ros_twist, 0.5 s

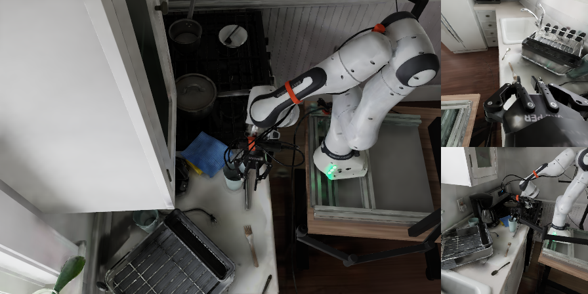R 340 236 184, 6 79 -61, 100 -6 2, 33. Camera 399 749 1418, 4 -47 -88, -100 -7 0

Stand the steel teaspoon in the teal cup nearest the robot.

twist: {linear: {x: -0.088, y: 0.219, z: -0.122}, angular: {x: 0.03, y: 0.01, z: 0.00}}
gripper: {position: 0.033}
